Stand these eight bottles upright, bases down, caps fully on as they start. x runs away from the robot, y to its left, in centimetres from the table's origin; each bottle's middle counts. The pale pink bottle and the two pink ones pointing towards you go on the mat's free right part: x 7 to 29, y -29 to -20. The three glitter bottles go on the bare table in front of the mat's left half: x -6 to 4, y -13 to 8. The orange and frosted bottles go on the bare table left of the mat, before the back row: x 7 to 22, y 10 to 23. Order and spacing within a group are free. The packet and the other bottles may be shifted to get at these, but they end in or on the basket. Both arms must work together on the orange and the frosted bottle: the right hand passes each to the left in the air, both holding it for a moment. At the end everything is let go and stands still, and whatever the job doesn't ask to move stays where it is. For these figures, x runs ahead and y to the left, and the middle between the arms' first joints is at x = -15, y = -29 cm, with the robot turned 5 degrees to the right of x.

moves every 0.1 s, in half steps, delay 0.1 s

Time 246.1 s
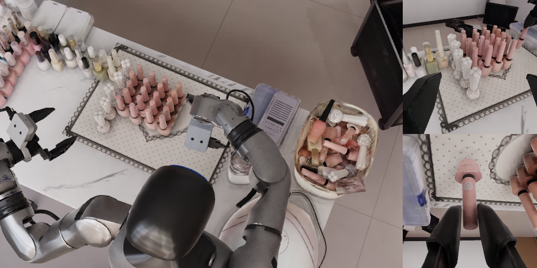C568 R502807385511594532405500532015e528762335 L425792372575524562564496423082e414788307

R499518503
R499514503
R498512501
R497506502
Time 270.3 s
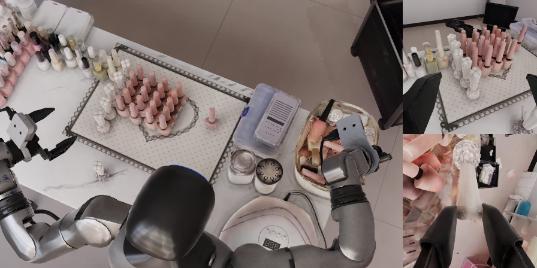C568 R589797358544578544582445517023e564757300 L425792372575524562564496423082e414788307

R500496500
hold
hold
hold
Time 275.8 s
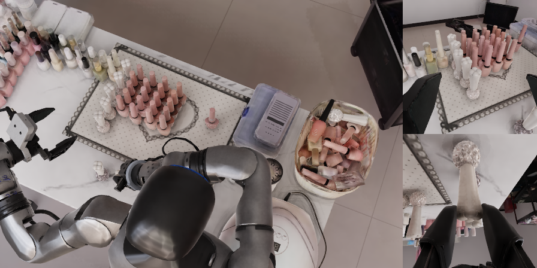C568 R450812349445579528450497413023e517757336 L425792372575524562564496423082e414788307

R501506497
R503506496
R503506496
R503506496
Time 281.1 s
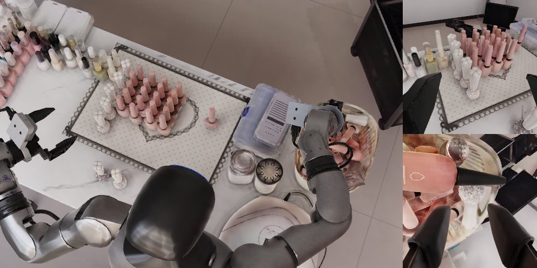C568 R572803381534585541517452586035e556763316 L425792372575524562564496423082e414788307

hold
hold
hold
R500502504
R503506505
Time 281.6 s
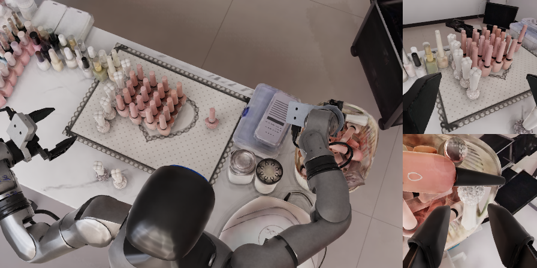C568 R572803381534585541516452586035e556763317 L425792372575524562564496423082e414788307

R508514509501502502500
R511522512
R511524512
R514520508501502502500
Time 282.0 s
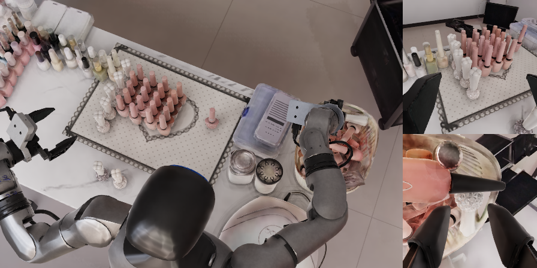C568 R573806383534584541517451586035e554765318 L425792372575524562564496423082e414788307

R511516508
R508516507
R506514506
R506512503
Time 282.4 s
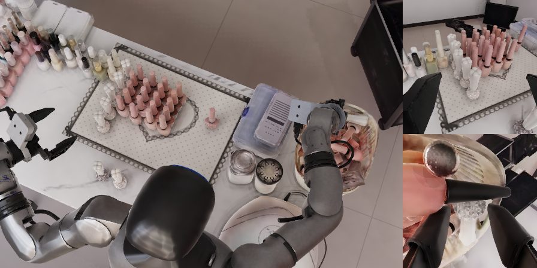C568 R575809385534584542518451585035e553766320 L425792372575524562564496423082e414788307

R504508503
R503504501
R502502499500500500464
R502500499500500500464
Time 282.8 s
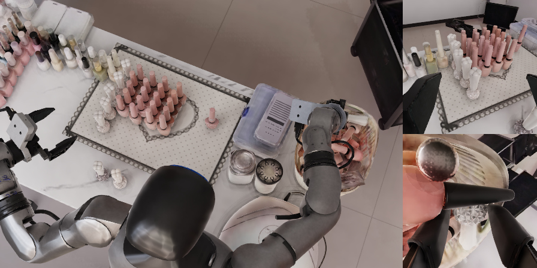C568 R575810385534584542518451585033e552767320 L425792372575524562564496423082e414788307

R500500500500500500470
R501502497500502500470
R501500497500500500470
hold
hold
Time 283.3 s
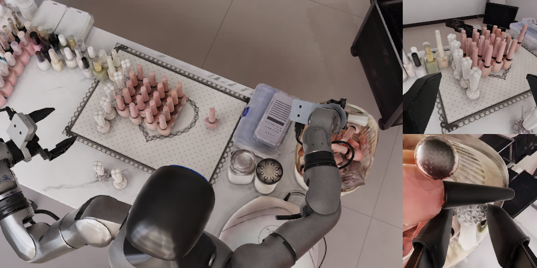C568 R576809385534584542518450585031e552767320 L425792372575524562564496423082e414788307

R502494499
R502486499
R500476500
R499466503
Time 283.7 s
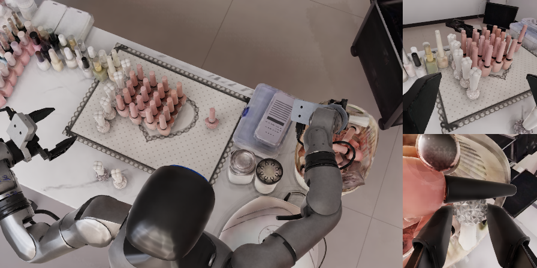C568 R576809384534585541519452585031e553766320 L425792372575524562564496423082e414788307

R497456506503496498490
R497450506505494497490
R496452505505492497490
R496458505505492497490
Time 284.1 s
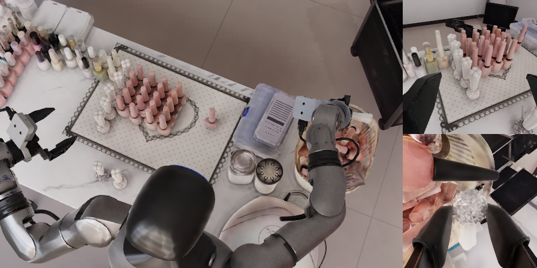C568 R577802384534584542517451585031e554763319 L425792372575524562564496423082e414788307

R494472506503494498490
R493482508
R495488507
R497488506
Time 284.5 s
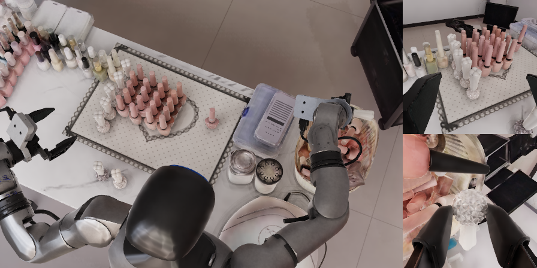C568 R576800384534584543515450586031e555762318 L425792372575524562564496423082e414788307

R495488507
R497488506
R497492506
R497494504
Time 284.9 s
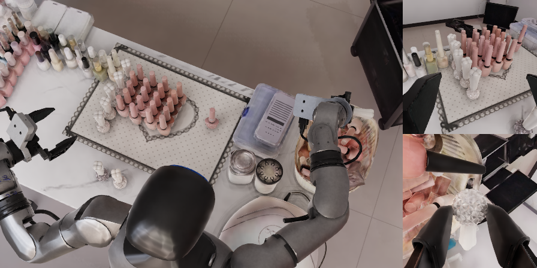C568 R576799385533584544515450585031e555761318 L425792372575524562564496423082e414788307

R499496503
hold
hold
hold
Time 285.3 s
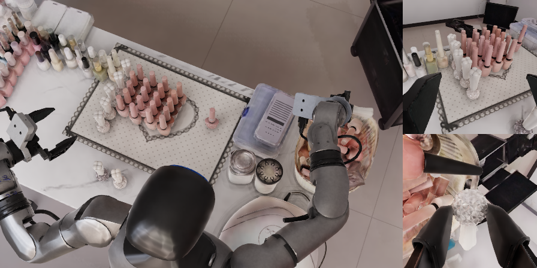C568 R575799385533583544514449585031e555761318 L425792372575524562564496423082e414788307

hold
R496498500501494497490
R492496502500490496490
R480488502498474492490
R470484501496464489490 Le491484492
R455476498495446482490 Le490480490
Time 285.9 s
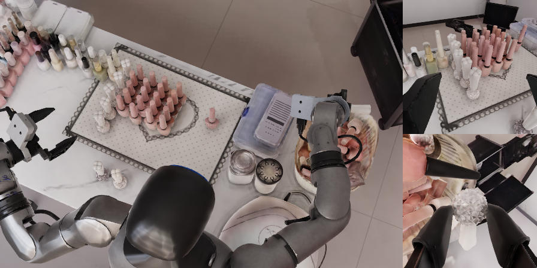C568 R573797385530583547503449586031e556760316 L425792372575524562564496424082e414787307

R439476498495434480490
R424478492496424477490
R419482486497424474490
R413486480497422474490 L507500501498500497460
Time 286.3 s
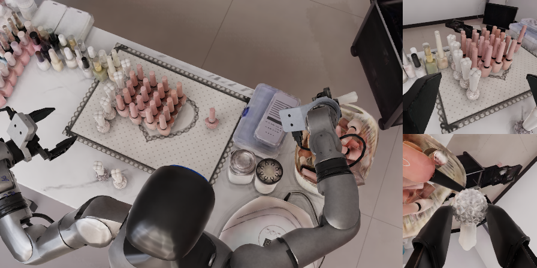C568 R562792384519580556462453580031e559756312 L425792372575524561564496423082e413786306

R408490476497422474490 L516500500498502492460e493488492
R407494470498422476490 L541498500495508482469e497494495
R404494464500422475490 L562498500491514473488
R404496460501422477490e507500484 L587494495487524461500
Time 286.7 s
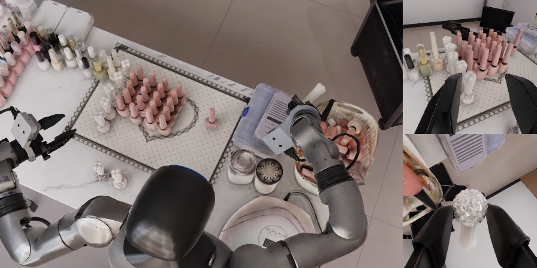C568 R548789380506579561427461557031e561754308 L429792372578520559562490422040e413785306

R404498456501424477490e505504488 L599494488483532454500
R404494456504424479490 L607492481480540452500
R406492452506424478490 L608490476476544454500
R408494446506424478490 L607490470473548456500
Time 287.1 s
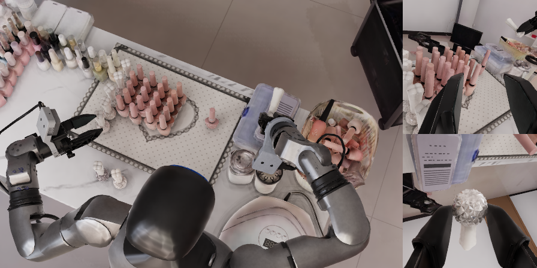C568 R531788373487578561405472516031e561753306 L446790371591503542541470414038e415789309

R409494444507424480490 L607488465474552457500
R411496440505426481490 L605486462473554460500
R411496440507426480490 L604484460475556464500e518514545
R415496438508426482490 L595484460476554470500e518512545
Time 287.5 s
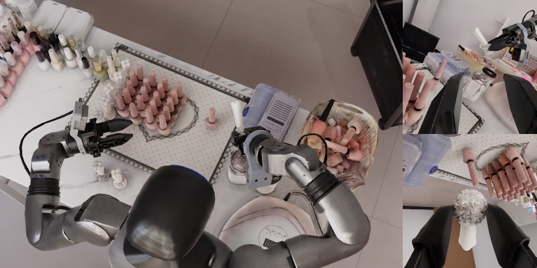C568 R513786362468578554408486465031e560751308 L466786365598481511500450413038e419793317

R420498440508430482490 L585484464479550475500
R436498447507440484490e486508528 L571486471484538479500
R445498455507450487490e486508528 L562488476488530484500
R466498469505466493490 L547490482490520487500
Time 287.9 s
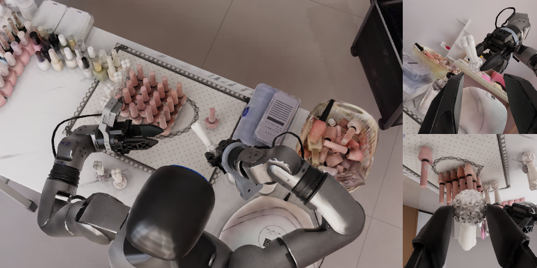C568 R501785353457579544425497434031e558750311 L478783360595469491474445420038e423795323

R478502478502478495490 L537490488494514490500
R490502490499490498490 L521494493497508495500
R495504496 L510496494498506497500
L504498495
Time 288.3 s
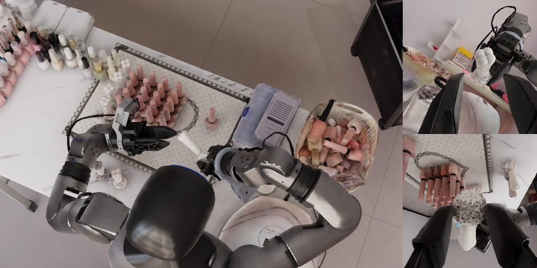C568 R498785350455580540435501424031e557750314 L483782359592464485466444424038e426797326

L505498497
L503498498
L503496498
L501498497
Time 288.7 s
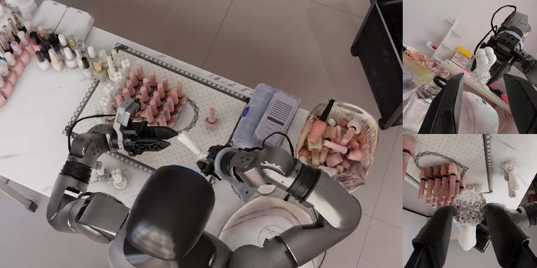C568 R498785350454580540435501424031e557750314 L483782358592464484465444425038e426797326

L502498499
hold
hold
hold
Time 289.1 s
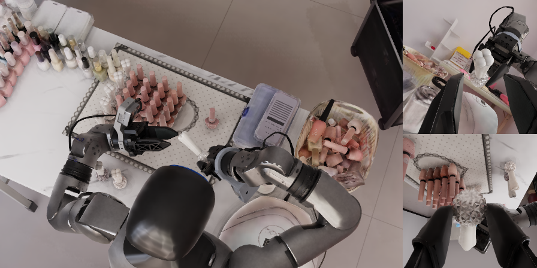C568 R498785350454580539435500424031e557751314 L483782358592463484465444425038e426797326

hold
L505498497
L511496496
L524490493
L532488491
L532488491
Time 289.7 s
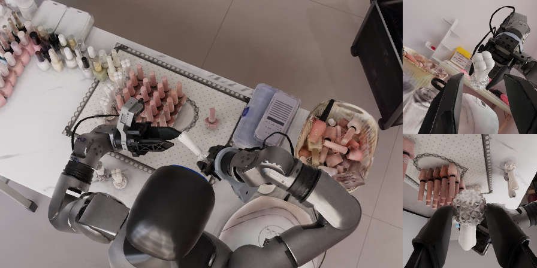C568 R498785350454580539435500424031e557751314 L486781358592463484465445425038e427798326

L528490493
L522492494
L520492495
L512496498
